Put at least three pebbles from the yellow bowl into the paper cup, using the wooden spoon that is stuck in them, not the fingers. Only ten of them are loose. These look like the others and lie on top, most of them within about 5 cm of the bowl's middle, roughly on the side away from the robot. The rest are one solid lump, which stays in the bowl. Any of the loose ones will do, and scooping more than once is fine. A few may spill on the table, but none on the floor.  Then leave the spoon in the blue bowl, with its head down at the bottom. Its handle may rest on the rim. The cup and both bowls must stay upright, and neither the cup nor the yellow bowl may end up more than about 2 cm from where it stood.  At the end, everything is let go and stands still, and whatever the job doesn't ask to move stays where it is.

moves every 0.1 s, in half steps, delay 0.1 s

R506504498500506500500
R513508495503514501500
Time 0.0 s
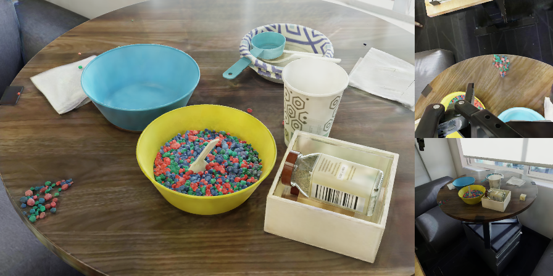C540 R440556381497594467437524574088e392488296

R530518489503532503494
R547526483506550504494
R565538480510568505491
R575546479512580504495
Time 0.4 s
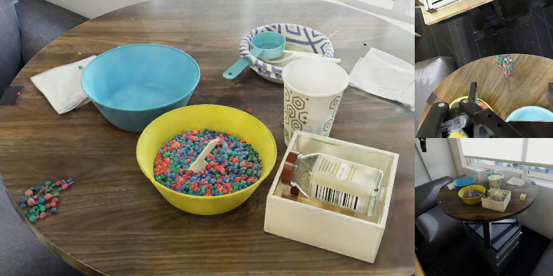C540 R445558379492594468449523583081e393489296

R579550477514588503491
R579550477515590501495
R577550478515592499491
R575548477515592499495
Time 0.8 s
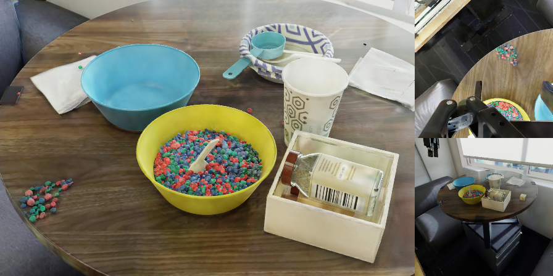C540 R458565374480596480487518598071e396489296

R575548477514592497489
R575546477514592497494
R575546477513592495489
R574544475512592493494
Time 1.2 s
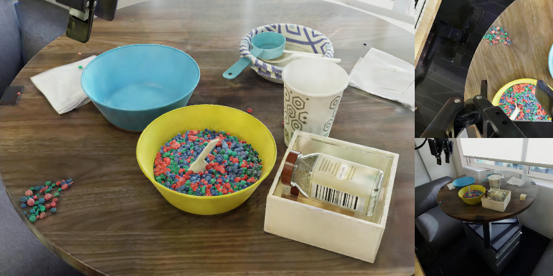C540 R470573370476597496531512594059e398489294

R575544472512592493491
R575542472512592491495
R574542470512590491492
R572544471509588490495
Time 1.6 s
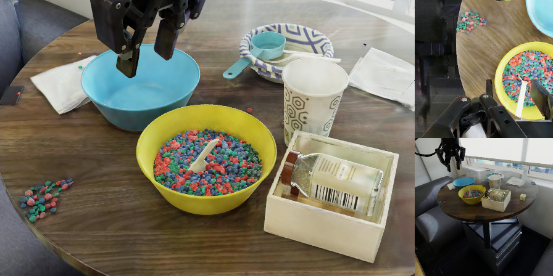C540 R484580366481598510569506572048e399489293

R568550471507578491493
R567556473508570493500
R553550481507552495500
R542542487505538496500
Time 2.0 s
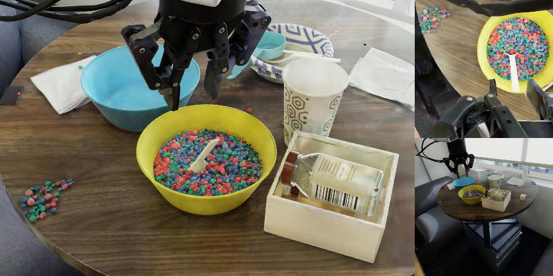C540 R495588361492598518591500542041e400489293

R524526495504522499500
R513512501504514499500
R506502504504510500500
R504498505504508500500
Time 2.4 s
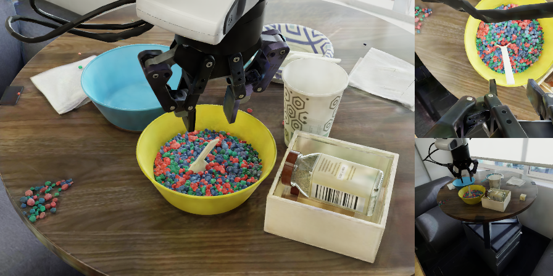C540 R498592359494598519595499532041e402489293

R503498503504506499500
R503498503504506499500
hold
hold
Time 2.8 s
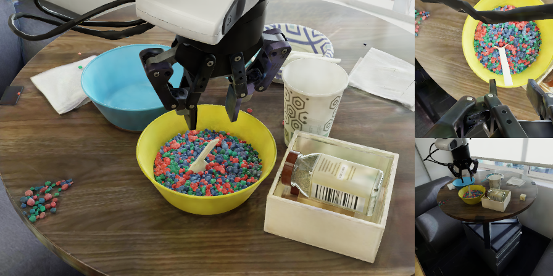C540 R499592360495598520595499530041e402489293

hold
hold
hold
hold
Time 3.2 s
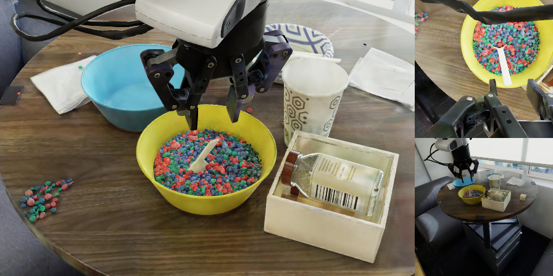C540 R499592360495598521596498529041e402489293

R500508500500498500500
R501518502500496500500
R504538505500492500500
R508558510500488500500
R507568514500488500495
R506572517501488502495
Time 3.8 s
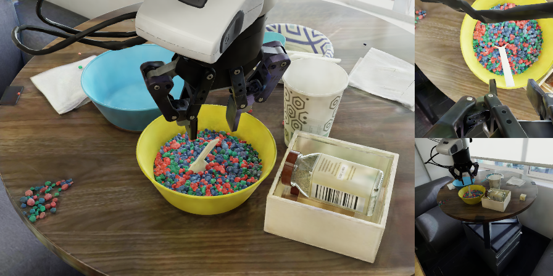C540 R499596360496598521595498530040e403489294

R505560519501490502495
R502546518500492500500
R504528518500492500500
R501516515500492500500
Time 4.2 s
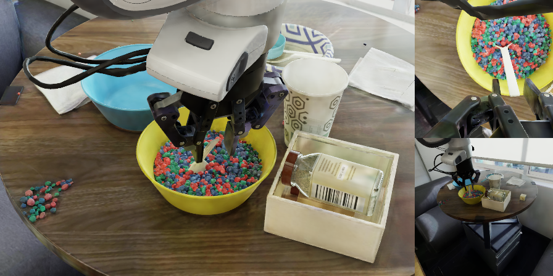C540 R499604360495598521595499531033e407490296

R503508514500492500466
R502506512500494500466
R502506512500494500470
R502506512500494500480
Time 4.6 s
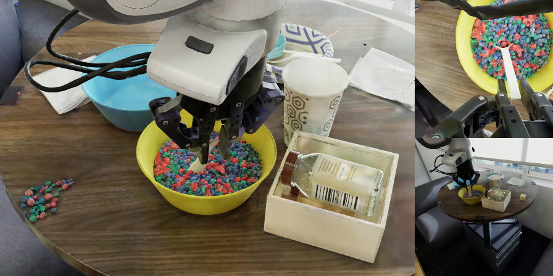C540 R499605361494598520595499531016e408490297

R504506511500494500488
R504506511500494500490
R503506509500496500490
R502506510501498502490
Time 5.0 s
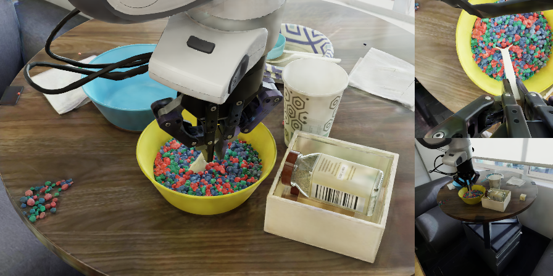C540 R499605361495598521594498534010e408490297

R501506508
R500506506
R500506504
R499506503
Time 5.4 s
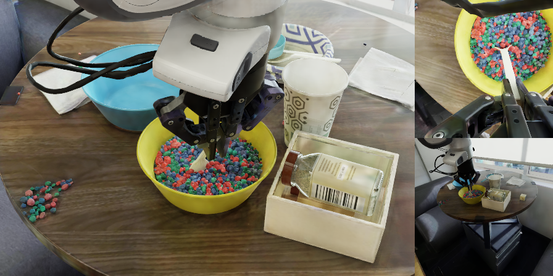C540 R500605362495598521594498534010e408490297

R498506501
R498506501
R498506501
R498506501
R496506501
R496506501
R496506501
R496506501
R496506501
R496506501
R496506501
R496506501
R496506501
R499500496
R499492492
R503476480
R508460469
R511440455
R517422443
R516412434500504500490
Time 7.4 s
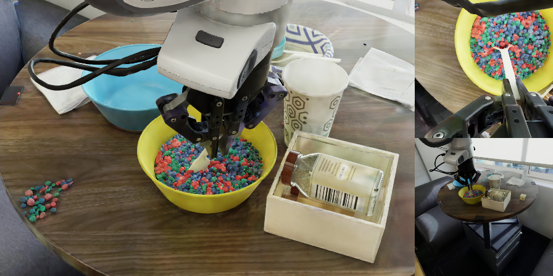C540 R501603361494598521594499535010e408490297

R513410431500508500490
R497426441502526506490
R481444454502540512490
R466464470504556518491
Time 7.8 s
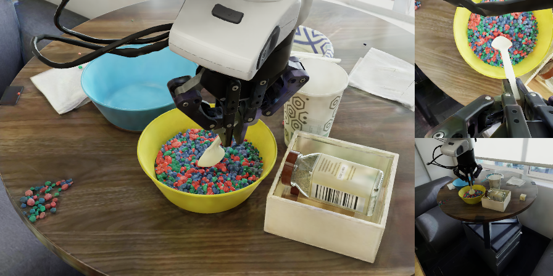C540 R504595356494597523596499529010e406490294

R454476481506564521491
R446484486508570523491
R441486485510572522491
R439486486512572521491
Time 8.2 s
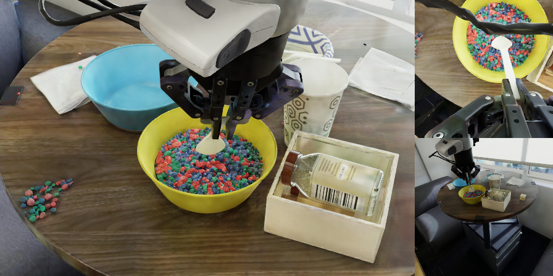C540 R501594357491595529600509501010e404489293

R440486488513574519491
R442486492513574517491
R440488494514574516491
R439488497516574513491
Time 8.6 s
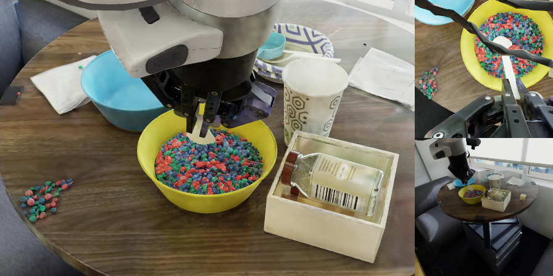C540 R494595360492592538593521469010e399488291

R439490497516572513491
R437490498517572513491
R438490499517572513491
R439492501519570512491
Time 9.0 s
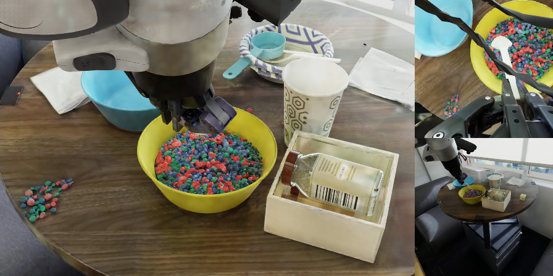C540 R488595364498588548575533443010e392488288

R437492504519570512491
R442500504519562510491
R448506502518556508491
R454512498515548505491
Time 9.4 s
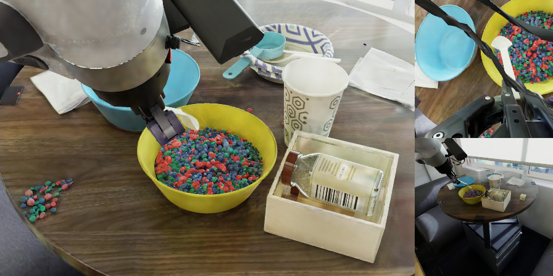C540 R481597369508583555552544427010e385488286

R462516495514542503491
R471510491510534503491
R479504489509526501491
R488494485506516500491
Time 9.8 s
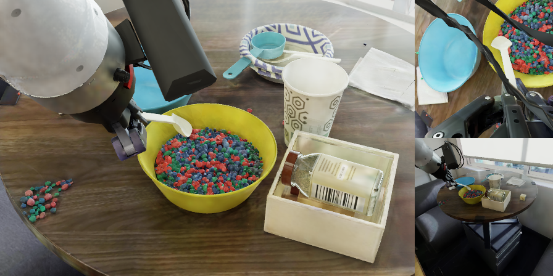C540 R476601371516580558536550421010e383488285

R494488483504510499491
R498486482501506497491
R498484484500506496491
R498484484500506496491
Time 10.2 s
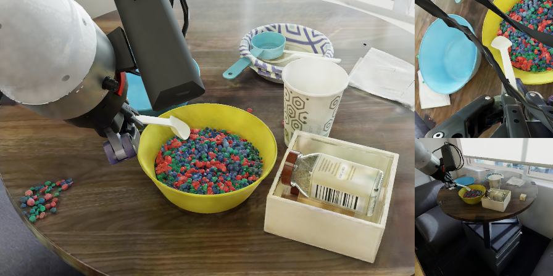C540 R476602371517579558533551421010e383488284

R498486484501506497491
R494486485
R493488488
R495490491
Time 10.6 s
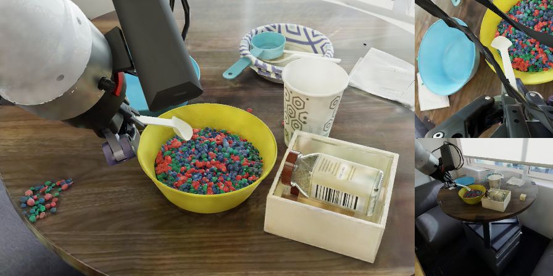C540 R476601370519579558532551420010e382488284

R496494495
hold
hold
R503504501
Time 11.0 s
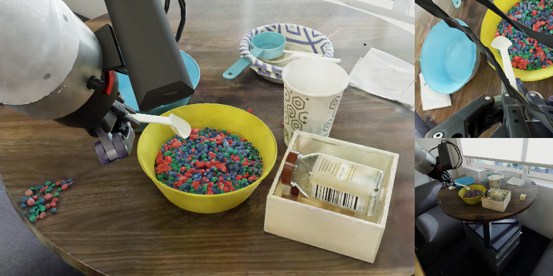C540 R475600369520578559531552420010e380489282

R503504503
R503504503
R503504503
R503504501
R503504501
R503504501
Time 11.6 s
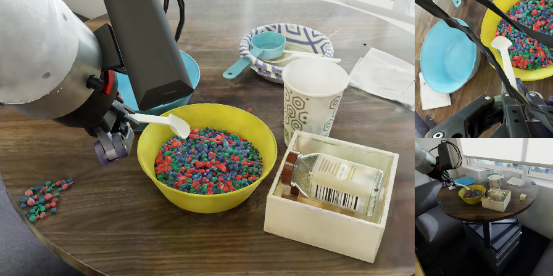C540 R475600369520579559532551420010e380489282

R503504503
R505502502
R505500502
R505498502
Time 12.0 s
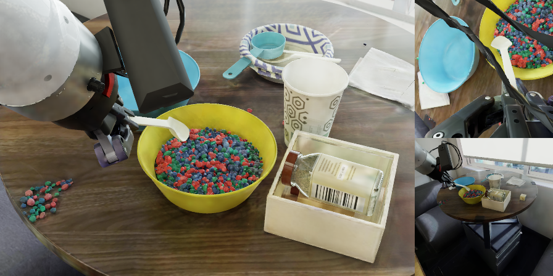C540 R475601369519579558531551420010e380489282

R505496502
R505496502
R503498501
hold
